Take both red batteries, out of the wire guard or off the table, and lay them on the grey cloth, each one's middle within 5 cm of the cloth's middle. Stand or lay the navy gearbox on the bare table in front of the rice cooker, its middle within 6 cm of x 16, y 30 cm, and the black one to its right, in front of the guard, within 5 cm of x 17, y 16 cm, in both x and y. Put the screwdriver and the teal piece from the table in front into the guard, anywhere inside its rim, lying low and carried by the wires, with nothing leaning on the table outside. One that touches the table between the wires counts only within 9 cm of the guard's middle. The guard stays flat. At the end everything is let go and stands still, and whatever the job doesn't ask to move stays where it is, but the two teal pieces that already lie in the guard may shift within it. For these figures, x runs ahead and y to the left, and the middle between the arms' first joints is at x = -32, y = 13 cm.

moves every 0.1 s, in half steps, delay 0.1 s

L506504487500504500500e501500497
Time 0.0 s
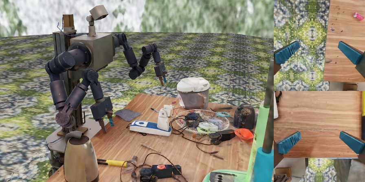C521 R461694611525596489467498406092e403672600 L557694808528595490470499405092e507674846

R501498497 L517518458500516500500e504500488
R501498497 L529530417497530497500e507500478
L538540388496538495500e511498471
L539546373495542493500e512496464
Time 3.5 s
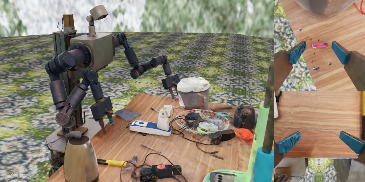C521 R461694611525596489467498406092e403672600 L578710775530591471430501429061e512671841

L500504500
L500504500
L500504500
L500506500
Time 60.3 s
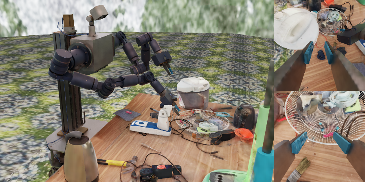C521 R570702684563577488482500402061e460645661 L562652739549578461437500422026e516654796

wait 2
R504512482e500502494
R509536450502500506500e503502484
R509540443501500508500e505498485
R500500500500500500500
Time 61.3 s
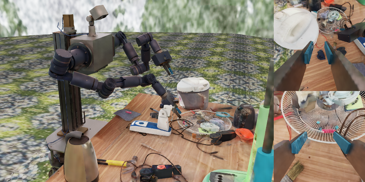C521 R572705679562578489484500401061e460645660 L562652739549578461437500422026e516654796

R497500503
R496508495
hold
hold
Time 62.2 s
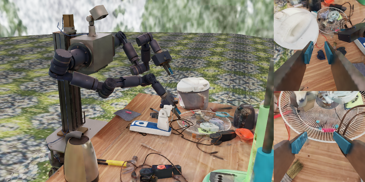C521 R571705680561578489483500402061e460645660 L562652739549578461437500422026e516654796

R515490505498490490500
R518496504498490490500
R517498506498490490500
R515498507498490490500
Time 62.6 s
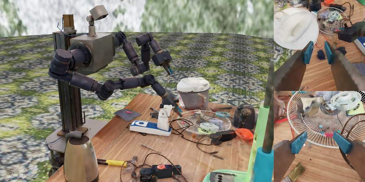C521 R574703681567574493489501401061e459647657 L562652739549578461437500422026e516654796

R512500504499494492500e499504481
R511500502500494494500e501500485
R511500502498494494500
R511500502500496494500
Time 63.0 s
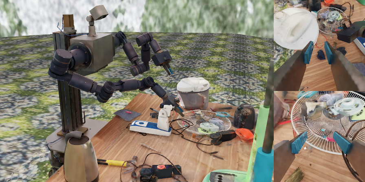C521 R577702682572569496495500400061e459649654 L562652739549578461437500422026e516654796

R510500503501496496500
R507500502499496496500
R507500502499496496500
R507500502
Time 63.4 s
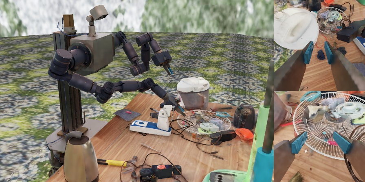C521 R579702683574567498497501400061e459649654 L562652739549578461437500422026e516654796

R507502502
R505504502
R504500501
R504500501
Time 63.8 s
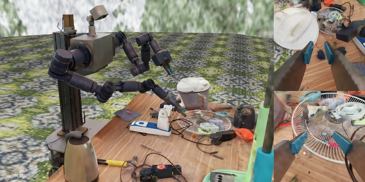C521 R580703682575567498497500400061e459648655 L562652739549578461437500422026e516654796

R504502501
R505502502
R505500502
R505500502e504494494
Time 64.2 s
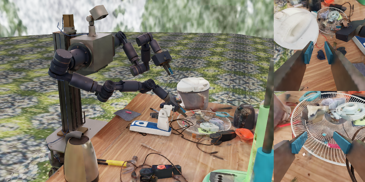C521 R581704682575567498497500400061e459647656 L562652739549578461437500422026e516654796

Re504496492
R502502499
R504502499
R504500501
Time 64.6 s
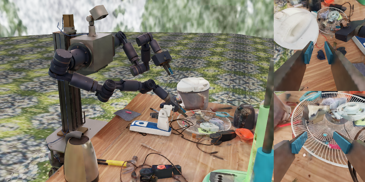C521 R582704682574567498498500400061e460646657 L562652739549578461437500422026e516654796

R505500502
R503502501
hold
hold
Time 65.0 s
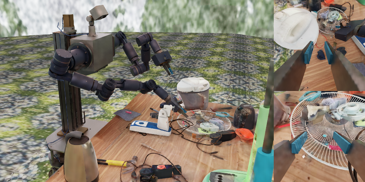C521 R583704682575567498497500400061e460645658 L562652739549578461437500422026e516654796

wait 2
R502504499
R502506499
R501508502
R499508503
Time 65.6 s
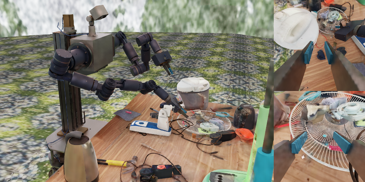C521 R583705682575566498497500400061e460645659 L562652739549578461437500422026e516654796

R499506503e499504496
R500508500
R501506497
R500504500
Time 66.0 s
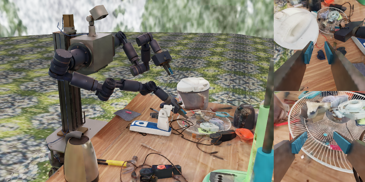C521 R583707683575567498498500400061e460645660 L562652739549578461437500422026e516654796

R498502505
R496502506
R496500506
R498500505
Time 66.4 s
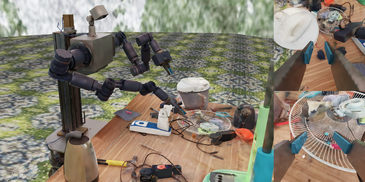C521 R582707684575567499498500400061e460645660 L562652739549578461437500422026e516654796

R498502505
R496500506e500504487
R497500503e502502487
R499500503
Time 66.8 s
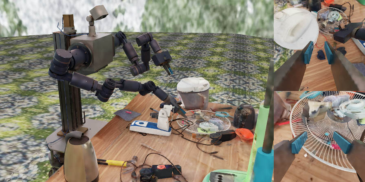C521 R582707685575566498498500400061e460645660 L562652739549578461437500422026e516654796

hold
R497500503
R497500503
R498500505
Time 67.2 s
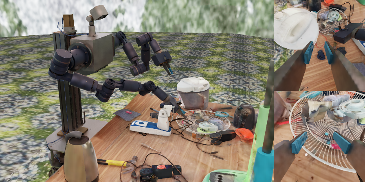C521 R581707685575567498498500400061e460645659 L562652739549578461437500422026e516654796

R498500505
R497500503
R497500503
R499502503
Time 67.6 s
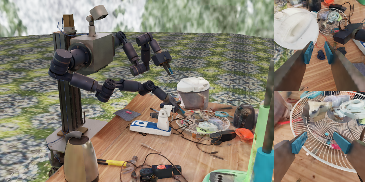C521 R581707686575566498498500400061e460646659 L562652739549578461437500422026e516654796

R497502503
R497500503
R499500503
hold
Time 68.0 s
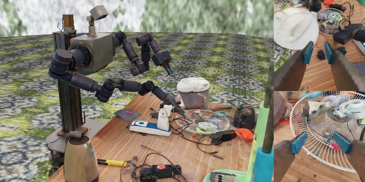C521 R580707686575566498498500400061e460646658 L562652739549578461437500422026e516654796

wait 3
R499498496
R498496490
R498498482501504502500
R494500479500508506500
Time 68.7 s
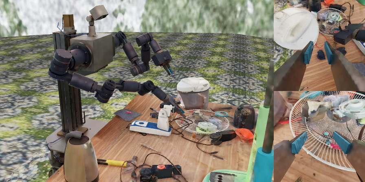C521 R580707685574567498497500400061e460646657 L562652739549578461437500422026e516654796

R493498481501508508500
R495498487500506506500
R495500487499506504500
R493500488502506506500
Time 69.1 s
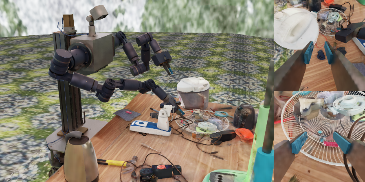C521 R578707681571571493491499400061e461644657 L562652739549578461437500422026e516654796

R495502487502506506500
R496502489500506506500
R495500491500506506500
R495500493501506504500
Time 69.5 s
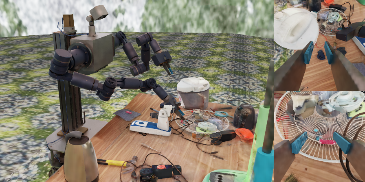C521 R577707679567574491487500401061e461643659 L562652739549578461437500422026e516654796

R497500492501504504500
R498500494
R499500496498502501500
R498502494
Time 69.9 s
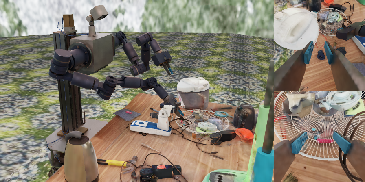C521 R577708677565575490484500401061e462641660 L562652739549578461437500422026e516654796

R499500496501502502500
R499500496
R498500494e503498486
R497500499
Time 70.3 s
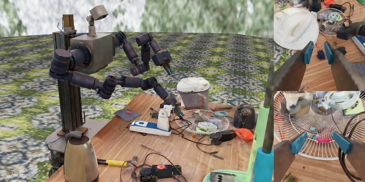C521 R576708676564576489483500401061e462641660 L562652739549578461437500422026e516654796

R499500496
R498500494501502502500
R498502494
R498500494
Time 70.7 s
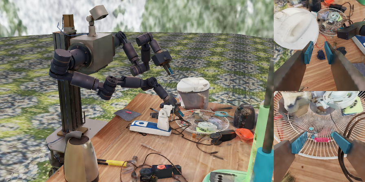C521 R576708675564576489483500402061e462641658 L562652739549578461437500422026e516654796

R499500496
R501500496
R499500496
R498500494
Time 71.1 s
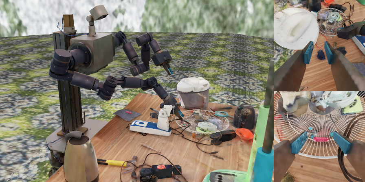C521 R576708675564576489482500402061e462641657 L562652739549578461437500422026e516654796

R498500494
hold
hold
hold
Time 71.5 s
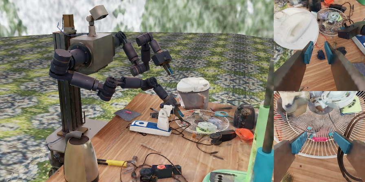C521 R575708674564576489482500402061e462642656 L562652739549578461437500422026e516654796

hold
R500502500500502500500
R500504500
R500506500500504500500
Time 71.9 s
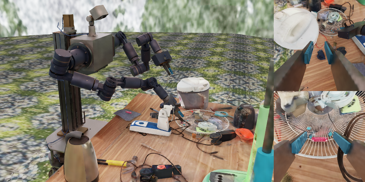C521 R575708674563577488482500402061e462642656 L562652739549578461437500422026e516654796

Re501494519
R501502502
R500504500498504501500
R498504501e499490528
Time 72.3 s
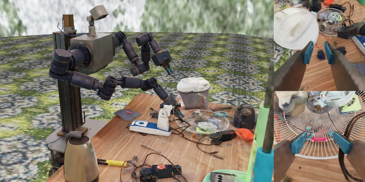C521 R575709673563576486479499402061e462641659 L562652739549578461437500422026e516654796

R500504500
R501506502
hold
R500502500
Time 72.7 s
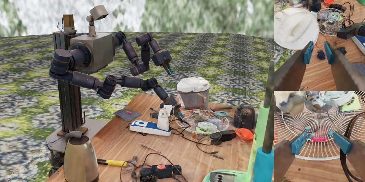C521 R576710674563576485478499402061e461641662 L562652739549578461437500422026e516654796

R500504500
R500506500
R498506501
R498504501
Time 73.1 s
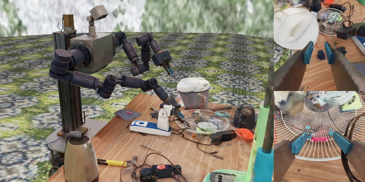C521 R576710674563576486479499402061e461641663 L562652739549578461437500422026e516654796

R500504500
R500506500
R500506500
R500506500
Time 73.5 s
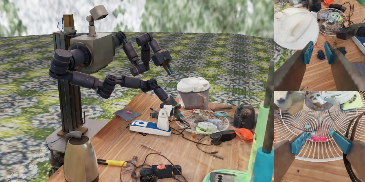C521 R576711674563576486478499402061e461641664 L562652739549578461437500422026e516654796

R499504503
Re504492499
R499504498e505492496
R501506496
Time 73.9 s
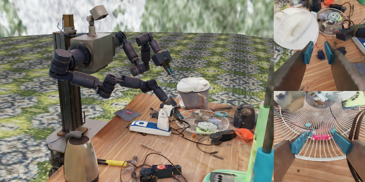C521 R575713674563576486479499402061e461640666 L562652739549578461437500422026e516654796

hold
R501504502
Re505494492
R500500500
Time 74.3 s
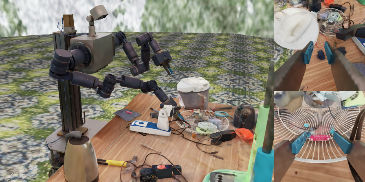C521 R575713674563576486479499402061e460640667 L562652739549578461437500422026e516654796

R500500500
hold
R500498500
R500496500
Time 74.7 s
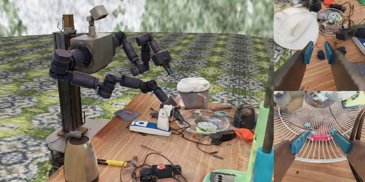C521 R575713674563576486479500402061e461640666 L562652739549578461437500422026e516654796

hold
hold
Re504508475
R500500500500500500460
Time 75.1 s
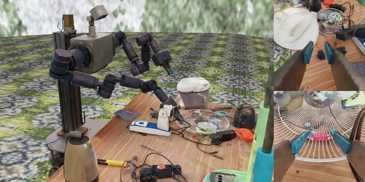C521 R575713674563576486478499402061e461640667 L562652739549578461437500422026e516654796

R500500500500500500460
R500498500500500500460
R500500500500500500460
R500500500500500500460
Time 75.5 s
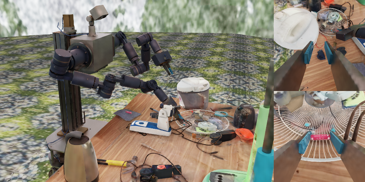C521 R575713674563577486478499402045e461640666 L562652739549578461437500422026e516654796

R501490497
R501480496
R496464499e517500417
R490454497
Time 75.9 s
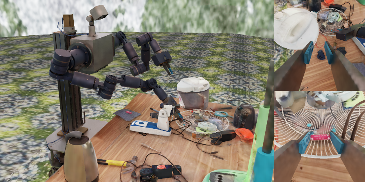C521 R574710675562577486478500402045e462639660 L562652739549578461437500422026e516654796

R470446505
R452442513
R442440517
R442440515e486526469
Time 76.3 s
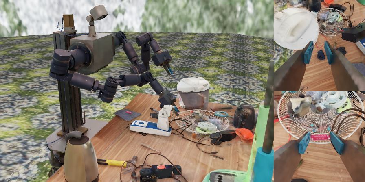C521 R566699677562577486479500402045e464639645 L562652739549578461437500422026e516654796

R440440516e484534487
R436442517
R438440523
R439440520e493518509
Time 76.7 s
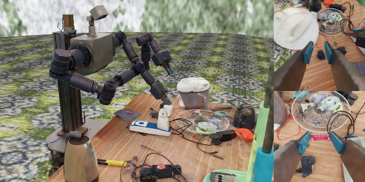C521 R553685681562577486479499402045e462643641 L562652739549578461437500422026e516654796

R452452515e490524521
R466466512
R482484509
R497496503
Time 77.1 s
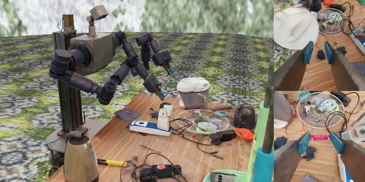C521 R544677684562577486479499402045e461645642 L562652739549578461437500422026e516654796

hold
hold
R499502503500496500490e500500494
R489512517496480501490e497502480
R475526537491458505490e495502462
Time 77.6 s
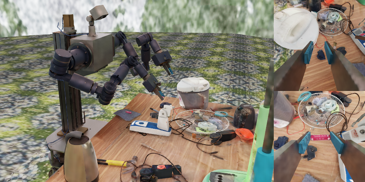C521 R543676685563576488482499402045e461645641 L562652739549578461437500422026e516654796

R452544549486440509490e491502446
R424564555485430512490e487502435
R393580556487424516490e482502428
R363588550488422519490e478500427
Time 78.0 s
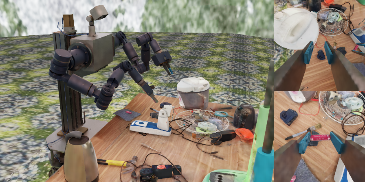C521 R530688697558581509531489406045e458646630 L562652739549578461437500422026e516654796

R339590537491424522490e474500429
R332582525496432523490e472498436
R345564514500444523490e476498447
R375542507501458519490e479498461
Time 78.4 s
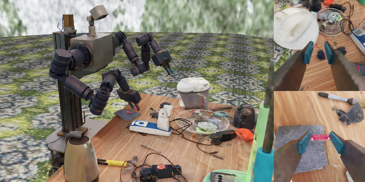C521 R495706705532590531578494438045e454646616 L562652739549578461437500422026e516654796

R423524500502478510490e487498477
R470508500501492504490e494498489
hold
hold
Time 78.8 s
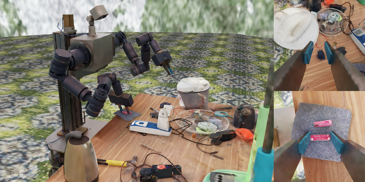C521 R481711706520591535587500451045e451646611 L562652739549578461437500422026e516654796

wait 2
R503500501
R503502501
R500504500
R500506500e487524505
R503506501e487526505
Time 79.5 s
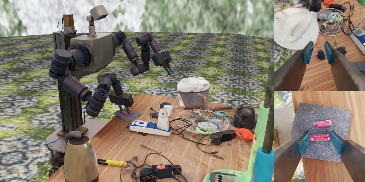C521 R481711705520591535587500451045e451646611 L562652739549578461437500422026e516654796

R501504502
R500502500
R500504500
R500504500
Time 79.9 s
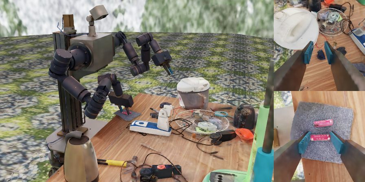C521 R481712706520591535587500451045e449649611 L562652739549578461437500422026e516654796

R500504500
R500504500
R500504500
R500506500
